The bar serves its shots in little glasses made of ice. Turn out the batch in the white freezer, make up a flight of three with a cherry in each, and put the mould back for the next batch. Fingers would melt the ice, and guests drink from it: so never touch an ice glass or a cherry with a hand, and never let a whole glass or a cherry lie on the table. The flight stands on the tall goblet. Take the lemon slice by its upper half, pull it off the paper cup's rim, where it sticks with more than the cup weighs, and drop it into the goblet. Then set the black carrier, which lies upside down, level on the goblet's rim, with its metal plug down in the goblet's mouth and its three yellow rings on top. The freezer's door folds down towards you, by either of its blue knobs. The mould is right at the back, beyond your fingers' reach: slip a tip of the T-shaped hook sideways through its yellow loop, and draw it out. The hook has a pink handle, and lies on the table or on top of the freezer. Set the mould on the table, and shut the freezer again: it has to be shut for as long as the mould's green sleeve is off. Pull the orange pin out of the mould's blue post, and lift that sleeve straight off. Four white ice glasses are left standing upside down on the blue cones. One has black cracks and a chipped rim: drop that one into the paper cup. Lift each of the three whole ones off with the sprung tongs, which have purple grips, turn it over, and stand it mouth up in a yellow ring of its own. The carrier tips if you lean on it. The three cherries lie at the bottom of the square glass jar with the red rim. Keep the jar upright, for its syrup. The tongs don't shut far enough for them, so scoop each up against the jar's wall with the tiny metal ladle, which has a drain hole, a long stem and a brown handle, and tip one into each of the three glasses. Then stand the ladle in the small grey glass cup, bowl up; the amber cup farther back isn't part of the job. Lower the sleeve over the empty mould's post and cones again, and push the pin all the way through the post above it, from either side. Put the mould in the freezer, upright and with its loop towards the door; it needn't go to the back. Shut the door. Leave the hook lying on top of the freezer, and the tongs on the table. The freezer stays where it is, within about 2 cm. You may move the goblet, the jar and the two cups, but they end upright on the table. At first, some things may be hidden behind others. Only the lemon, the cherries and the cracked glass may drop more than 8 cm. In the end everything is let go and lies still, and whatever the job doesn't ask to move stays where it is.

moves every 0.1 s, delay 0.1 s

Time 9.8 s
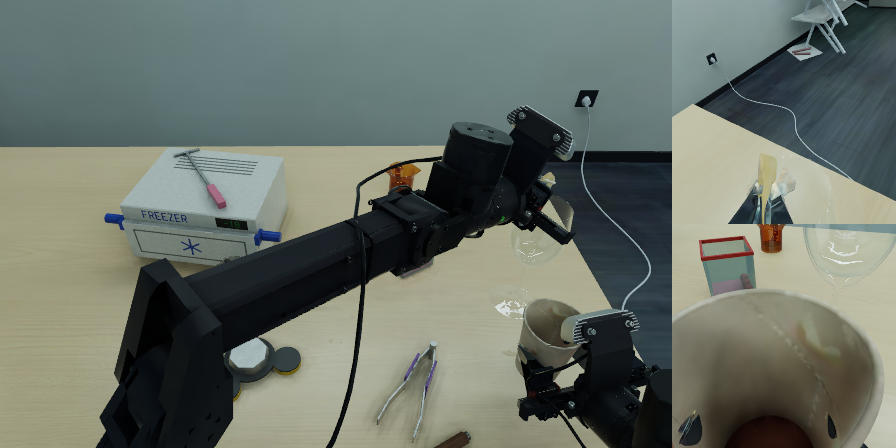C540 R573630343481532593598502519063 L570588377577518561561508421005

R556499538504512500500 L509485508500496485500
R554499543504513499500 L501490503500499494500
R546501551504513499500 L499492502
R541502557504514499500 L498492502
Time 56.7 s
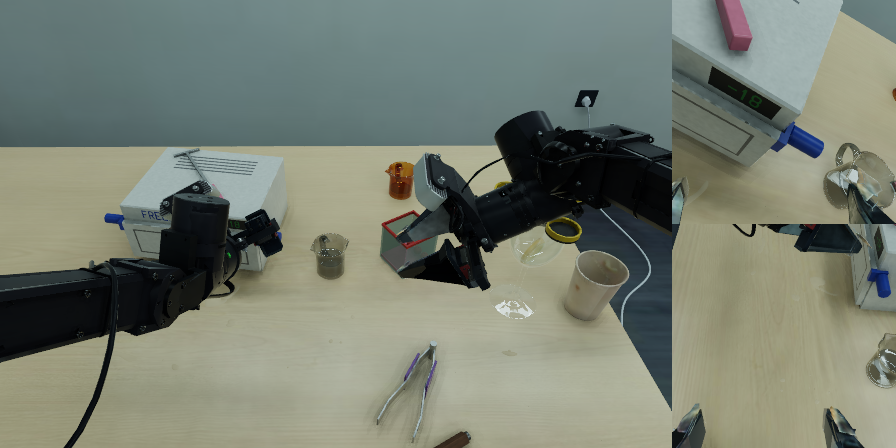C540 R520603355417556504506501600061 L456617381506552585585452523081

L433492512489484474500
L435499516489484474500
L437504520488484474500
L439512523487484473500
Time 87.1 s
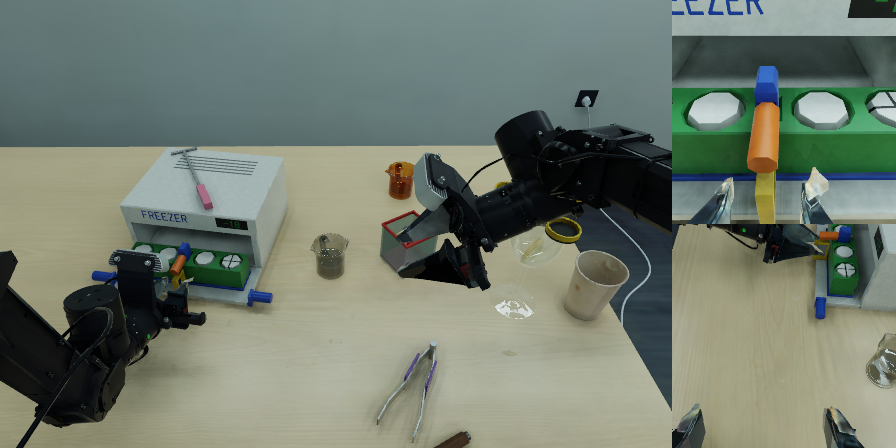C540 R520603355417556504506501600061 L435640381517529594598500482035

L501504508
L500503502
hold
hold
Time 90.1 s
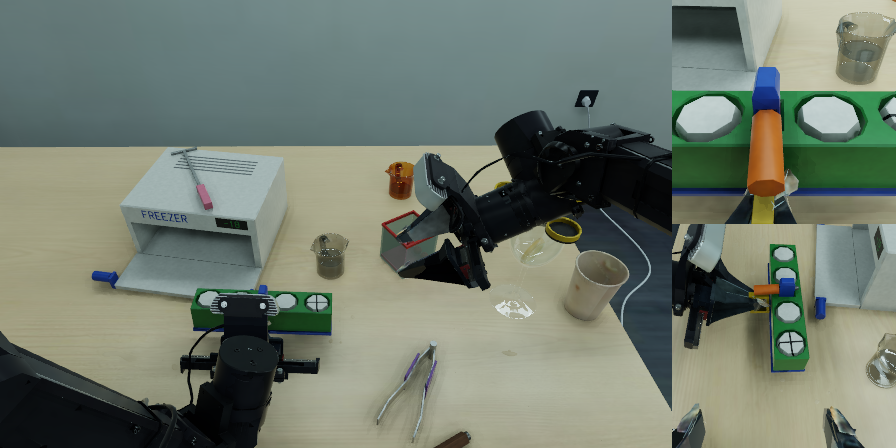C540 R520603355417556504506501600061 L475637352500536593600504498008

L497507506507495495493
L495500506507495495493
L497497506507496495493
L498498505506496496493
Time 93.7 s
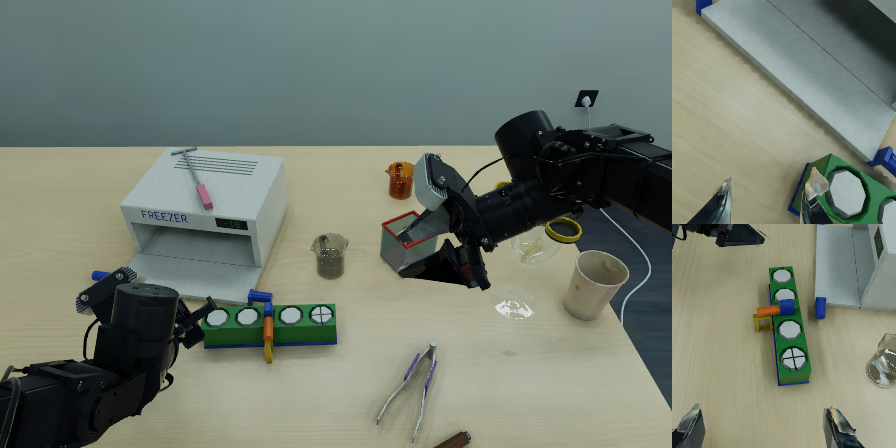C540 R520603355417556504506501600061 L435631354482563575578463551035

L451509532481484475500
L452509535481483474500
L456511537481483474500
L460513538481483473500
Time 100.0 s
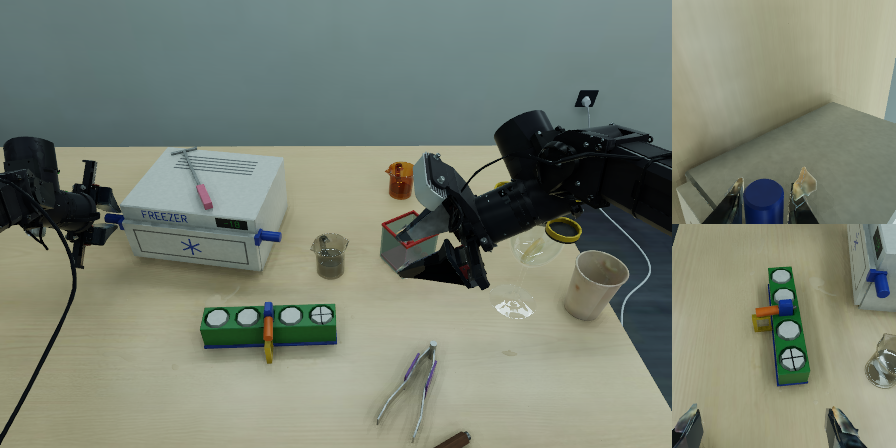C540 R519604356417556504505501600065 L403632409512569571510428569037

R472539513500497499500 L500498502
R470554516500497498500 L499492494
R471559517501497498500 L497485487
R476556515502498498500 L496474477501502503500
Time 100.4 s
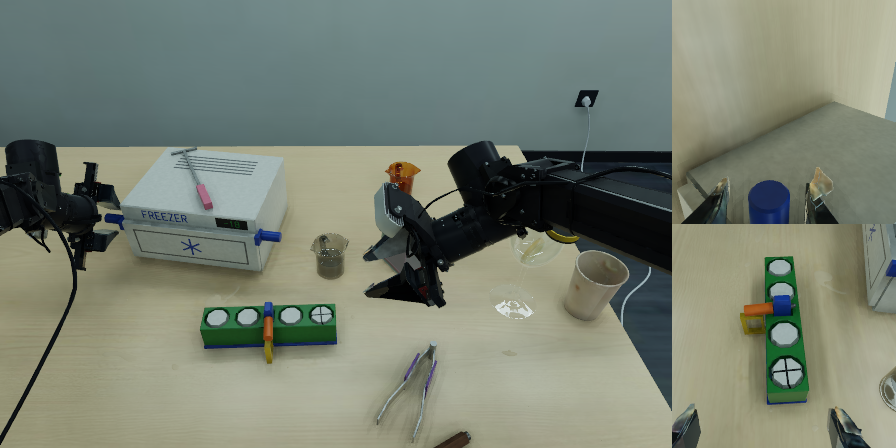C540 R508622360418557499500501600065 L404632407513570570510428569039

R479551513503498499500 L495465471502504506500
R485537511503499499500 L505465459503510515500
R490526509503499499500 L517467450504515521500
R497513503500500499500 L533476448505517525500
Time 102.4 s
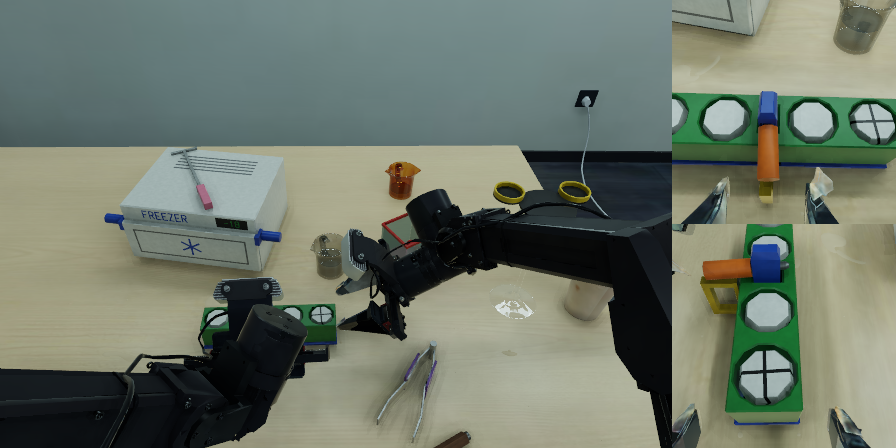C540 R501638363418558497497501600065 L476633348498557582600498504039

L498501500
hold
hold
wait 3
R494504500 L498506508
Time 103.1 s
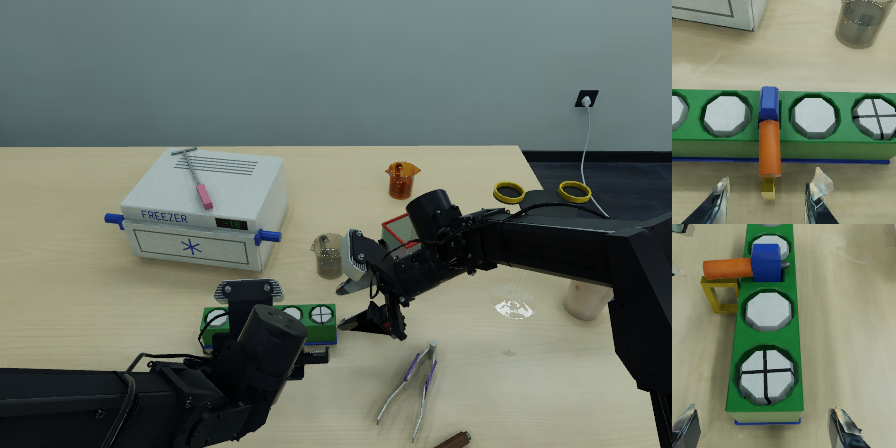C540 R501638363418558497497501600065 L476633348498558581600499503039

R488509500 L498512517
R482513501 L500513521
R478514501 L502511522502501499500
R482512503 L503505514
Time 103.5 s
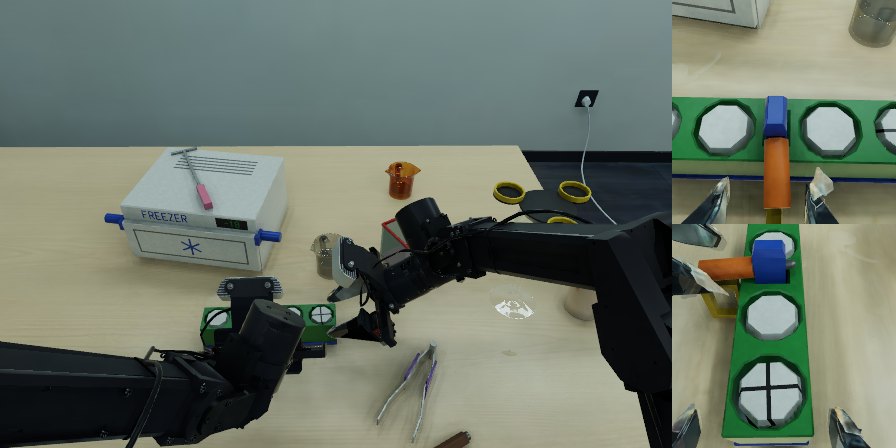C540 R496643361418557495496503600065 L474638354497559581600500504039

R485509505 L502500506
R492503506 L502497502
R497500507503501499500 L501498501
R500499506
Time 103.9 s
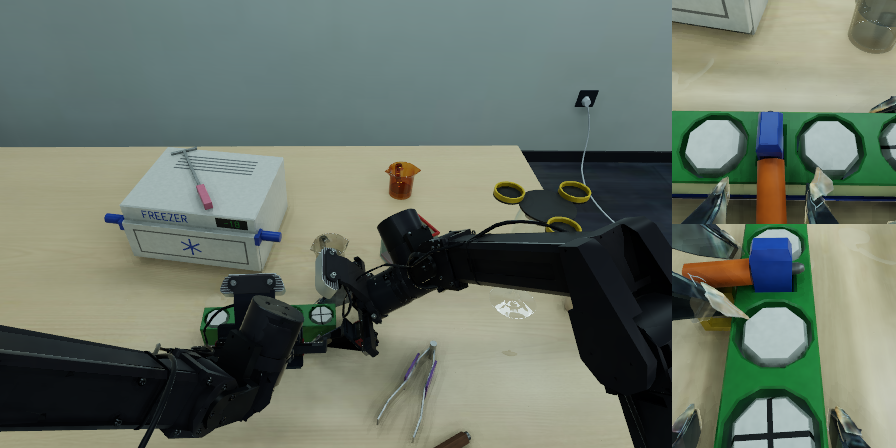C540 R492646361418557495496503600065 L474639356497558582600500504039

R500499505
R501500504
R501500504
R501500504
R501500504
R501500504
R501500503
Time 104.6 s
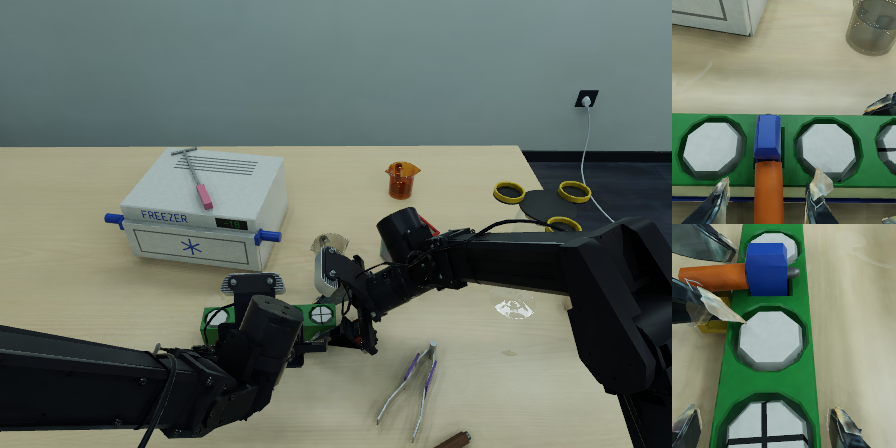C540 R492646362418557495496503600065 L475639356498558582600499503039

R500500503
R500499502
hold
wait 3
R500499501500501500460 L500500500500500500461
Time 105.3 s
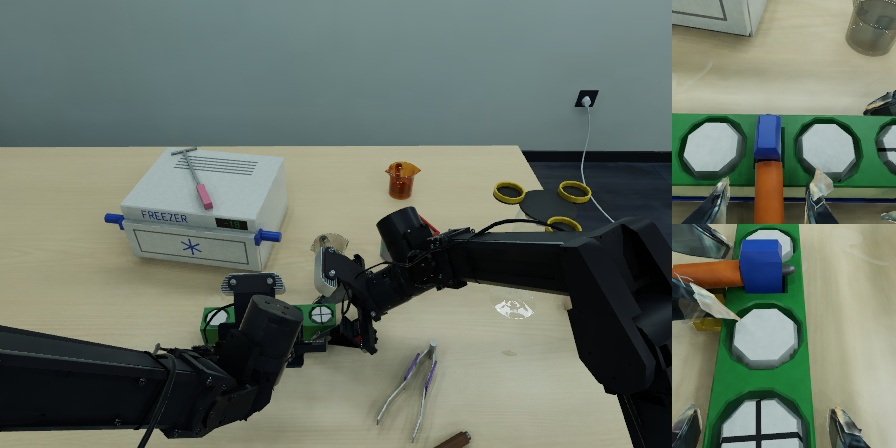C540 R492646362419558496496502600065 L475639356498557582600499503039

R500499501500500500460 L500500500500500500461
R500499501500500500460 L500500500500500500475
R500499501500500500460 L500500500500500500489
R500499500500500500460 L500500500500500500489
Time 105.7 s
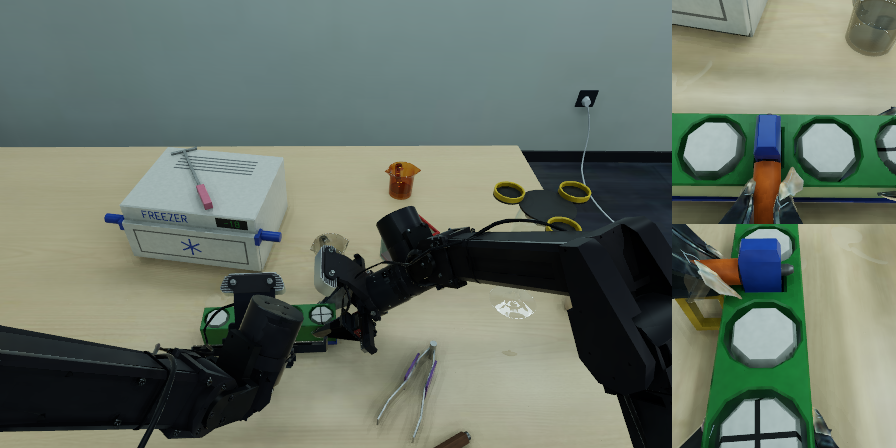C540 R492646362419558496497502600042 L475639356498558582600499503012

R499500500500500500460 L500500500500500500489
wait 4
L500501497
L501501493
L501501491
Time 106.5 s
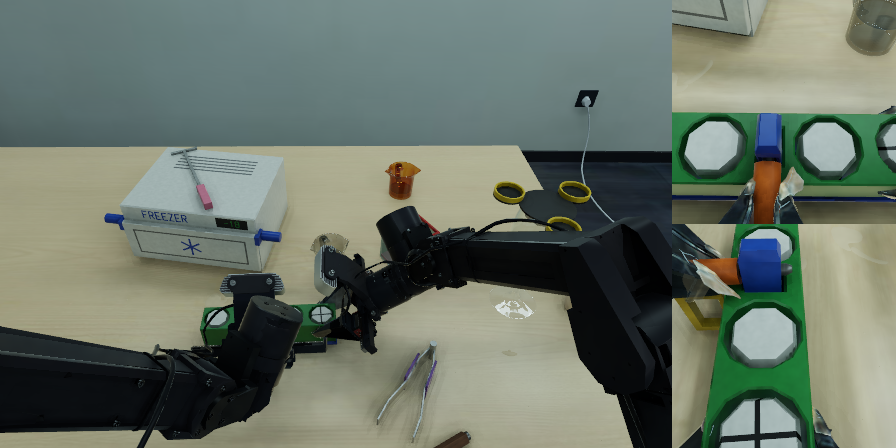C540 R492646362419558496496502600042 L475639355498557582600499503013

L501501490
L500501485
L500501480
L500501480
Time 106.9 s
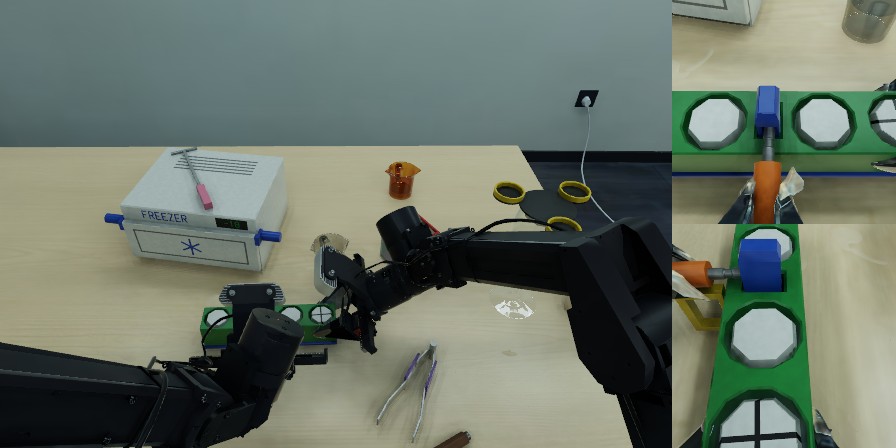C540 R492646362419558496496502600042 L475639350499557582600499502013

L500501483
L498501490
L497500496
L497500499
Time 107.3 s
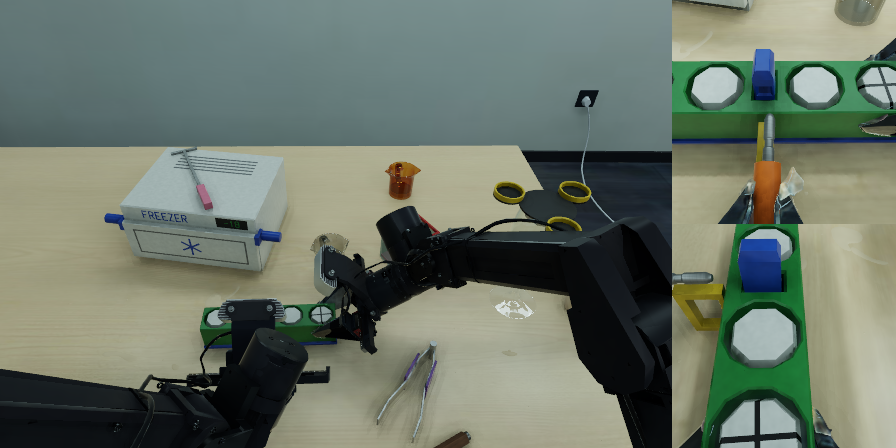C540 R492646362419558496496502600042 L476639345499557582600499502013

L498500499
L498501499
L498501500
L498500500
L498500500
L498501500
L498500500
L498500500
L498501500
L498501500
L498500500
L498500500
L498501500
L498501500
L498500500
L498500500
L498501500
L498501500
L498500500
L498500500
L498500500
L498501500
R500495500 L498501500
R500491501
R501488500 L498496493
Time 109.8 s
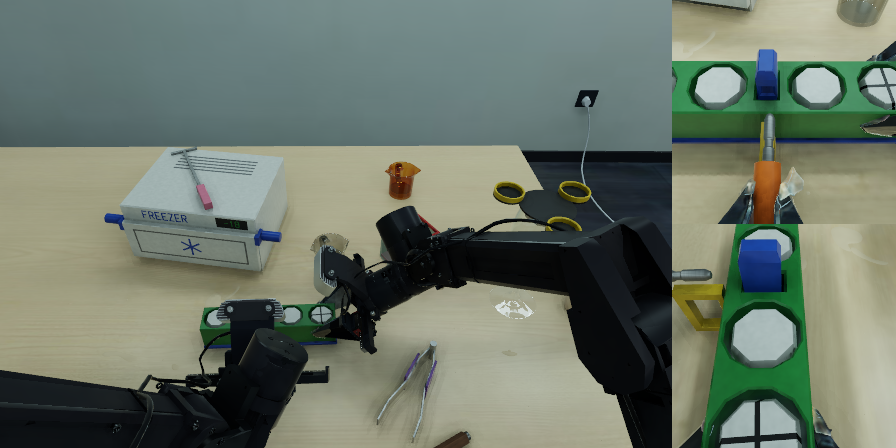C540 R492646363419559496497502600042 L476639345499557582600499502013

R501484499 L498491485
R500477499 L493486487494505508490
R498470498 L486485493487511514490
R498466497501499503490 L482486499481519518490
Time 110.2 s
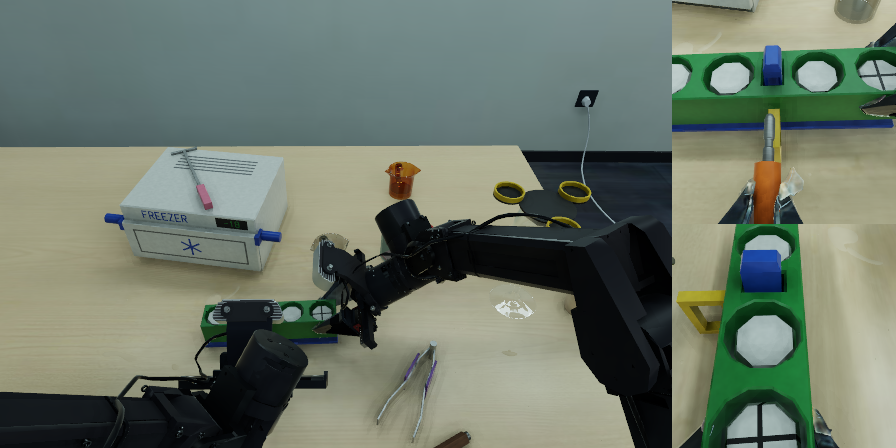C540 R493642363420561497498502600042 L474633342499562579600506497012

R498466497501499503490 L480489500477523520490
R498467498500499503490 L479489501475527518490
R499467497500498503490 L479489500475530515490
R499465496500498503490 L479487500476533509490
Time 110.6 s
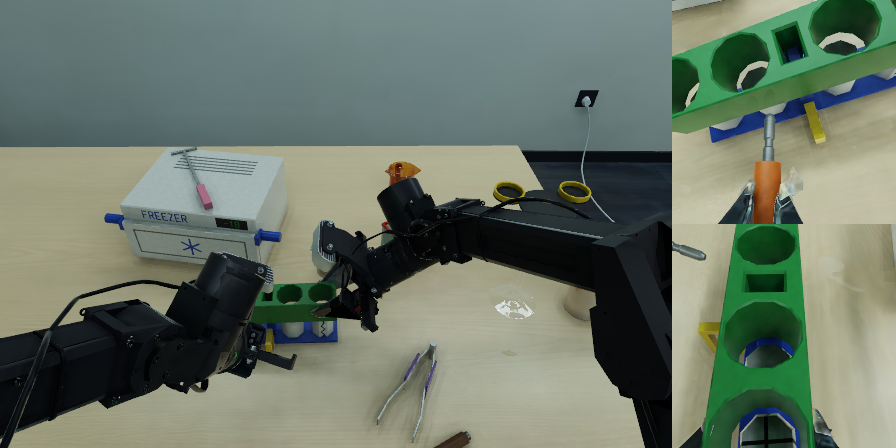C540 R493633363420560498498502600042 L465626345504581558592519466012

R499463496500498503490 L478487499476534505490
R502463493500501503490 L479485499479535498490
R505464490499503503490 L478484499482536492490
R517476483499513503490 L479481499488535485490
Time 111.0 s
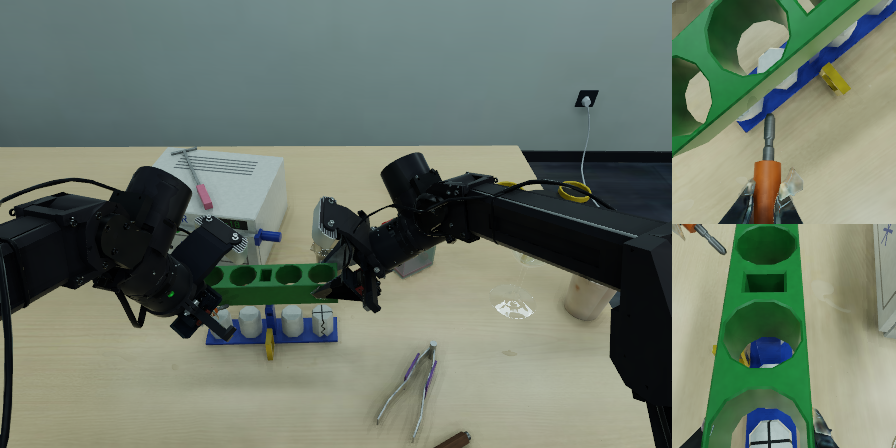C540 R494622363420560500501500600042 L455619349522593531572506431012

R528489476499521503490 L480478499492534479490
R541496475500529502490 L482476499500531473490
R548494476502532503490 L484475499506527469490
R555495478503531504490 L487472501514520468490
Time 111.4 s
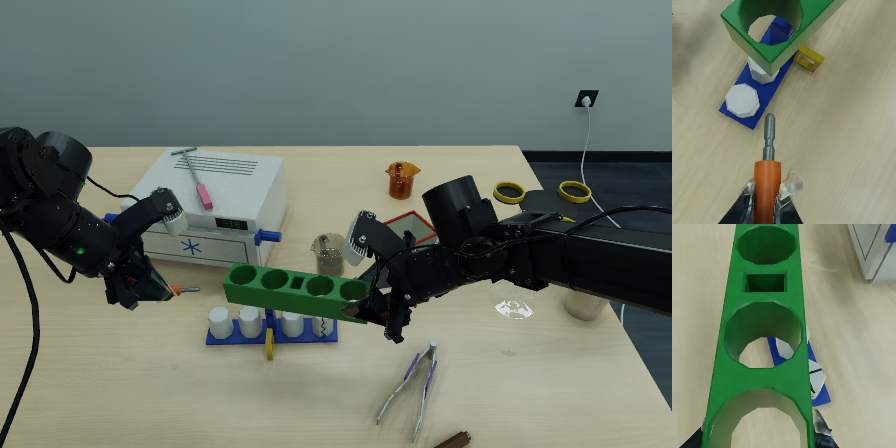C540 R509622351425562525534502594042 L444611351555582516543488410012

R559498482503529504490 L488471503519514468490
R563504488503524503490 L494475503517508474490
R564507493502520502490 L498479503514504480490
R564512499502515502490 L501488502509502490490
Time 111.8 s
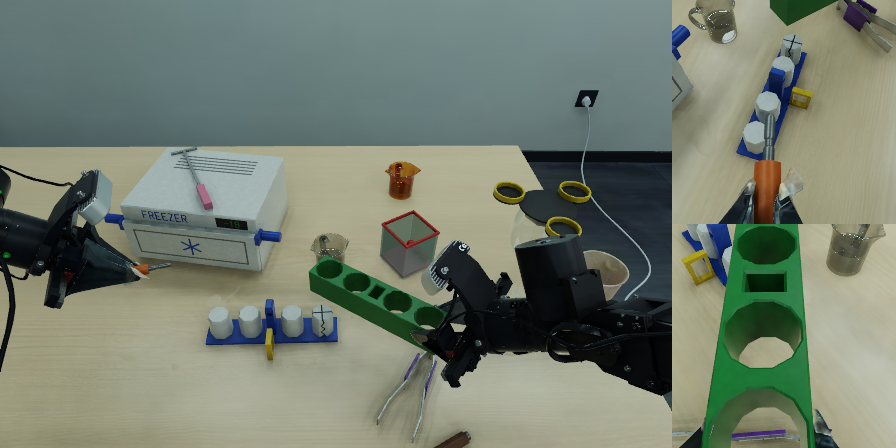C540 R535626345438561550564502577042 L438604353578559523530497405012

R563516501503510502490 L500495501504501497490
R556519501503503502490 L501498500
R548519499504497501490 L502498500
R527523499504494501490 L502497500
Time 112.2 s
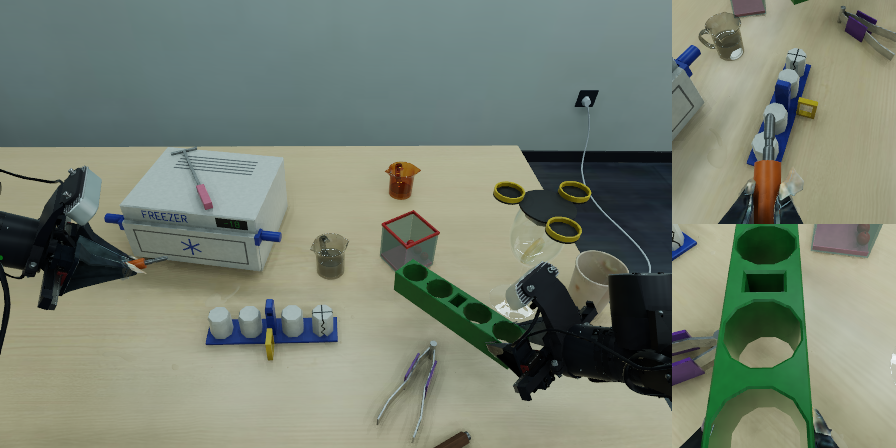C540 R560635346446561558574502567042 L438604353578557525530500405013

R509528498503494502490 L502496499
R497521498504494502490 L503496499
R494512500504495503490 L503497499
R495506502504496502490 L503497499
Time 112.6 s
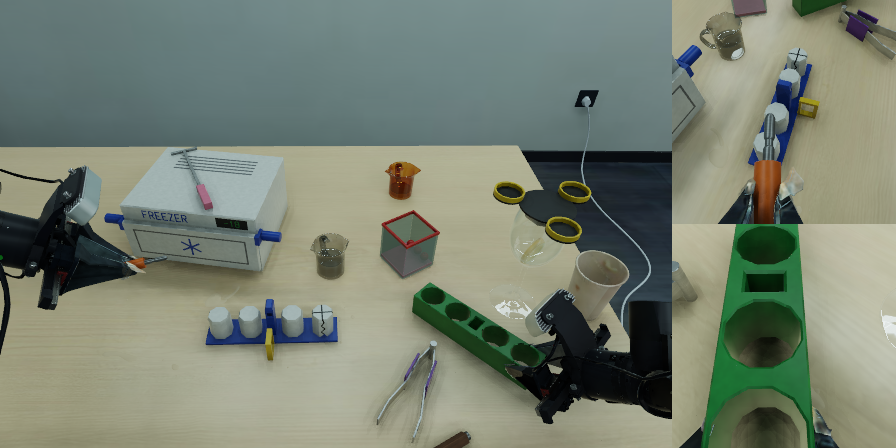C540 R564645346445561557572502569042 L438604353578557525530500405013

R495506501503497502490 L503497499
R495503499502497502490 L503497499
R496501498501498502490 L503497499
R496500497 L503497499
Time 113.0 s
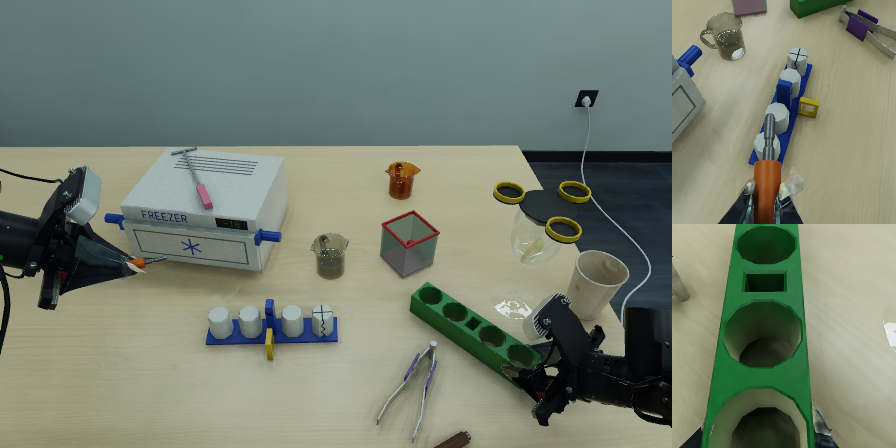C540 R563647347444559558572500570042 L438604353578557525530500405013

R496500497 L502497499
R497500497 L502497500
R497500497 L501498500
R496500497
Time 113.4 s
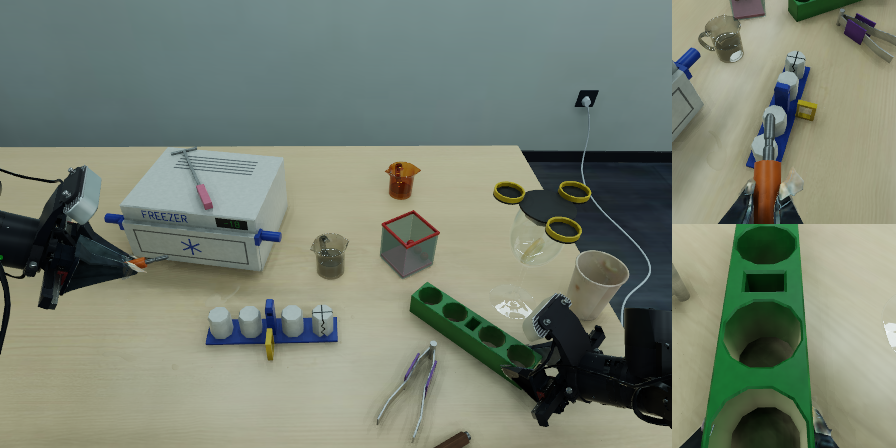C540 R563647347444559558572500570042 L438603353579556524530500405013

R496500497
R497500497
R497500497
R496500497
R496500497
R497500497
R497500497
R496500497
R496500497
R496500497
R497500497
R497500497
R496500497
R497500497
R497500497
R497500497
R497500497
R497500497
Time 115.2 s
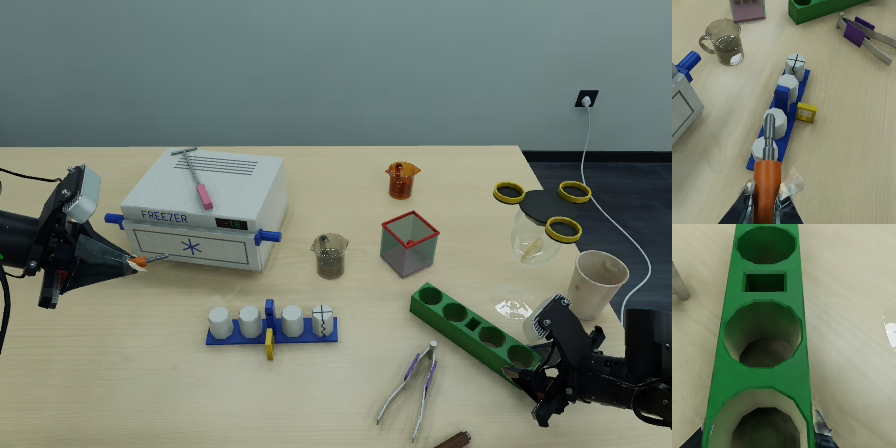C540 R563647347443559558572500570042 L438603353579556525530500405013

R497500498
R498499499
hold
hold
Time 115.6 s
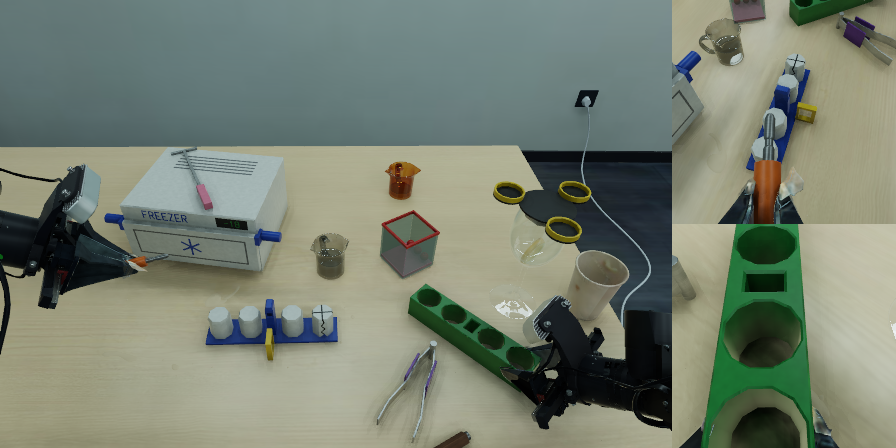C540 R563647346443559557571501570042 L438603353579556525530500405013

R499499500500499500525
R499499500500499500525
R499499500500499500520
hold
R501502499
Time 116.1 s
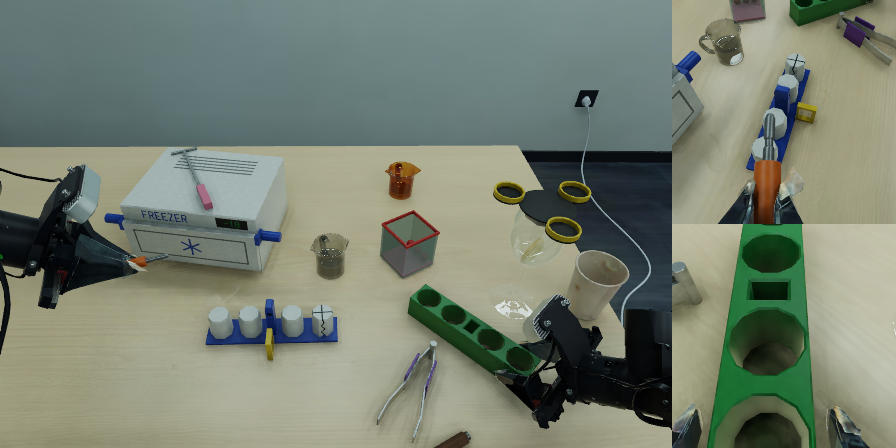C540 R562646346441557557570502571064 L438603353579556525530500405013

R502502499
R502502500
R502502500
R502502500
R506495495
R510488490
R508480486501496495500
R505478482501491491500
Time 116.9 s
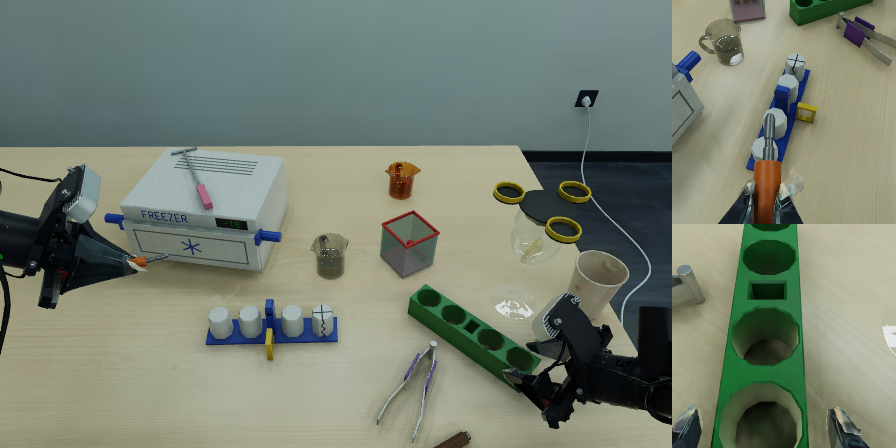C540 R565641344442558557569499572064 L438603353579556525530500405013

R492487485503482482500
R480499488503476476500
R476505490503472473500
R478505491503471472500
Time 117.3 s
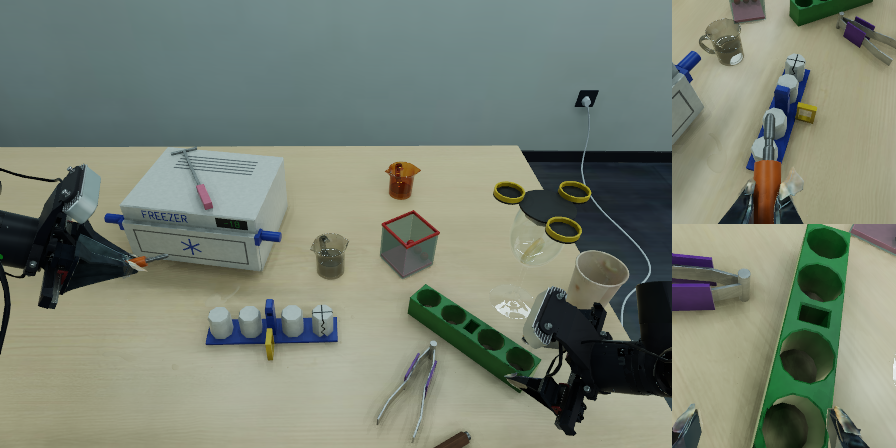C540 R558636340442568544543480588064 L438603353579556525530500405013

R478506492501470473500
R479506492499469474500
R479505493497468477500
R479505493495467478500
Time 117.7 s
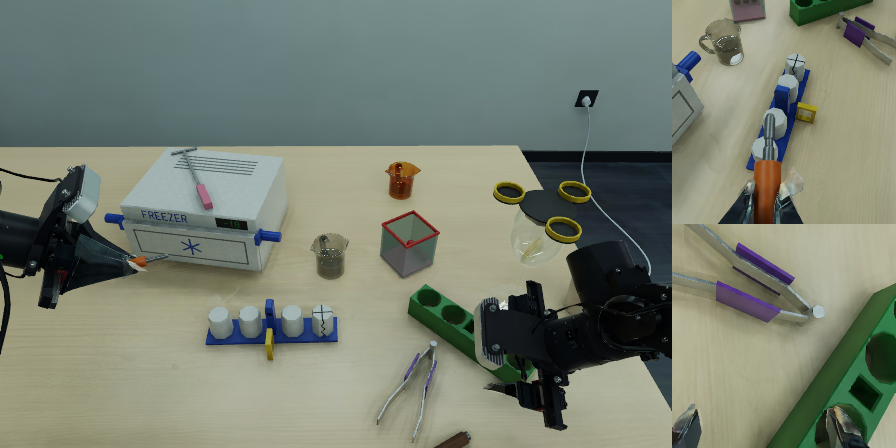C540 R548636339450583524498471596064 L438603353579556525530500405013

R480505494493465481500
R481505495491464483500
R483505496489462485500
R485504496488462487500
